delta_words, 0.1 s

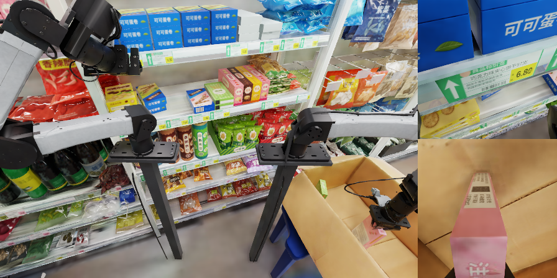R 630 746 337, 1 100 0, 97 0 -25, 18. L -252 196 547, 1 54 84, 100 -1 -1, 98. Camera 419, -1 65 76, 100 2 0

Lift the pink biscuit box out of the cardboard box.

R left 2 up 24 away 1 tipleft 1 close 6 L right 0 tipaway 0 open 1
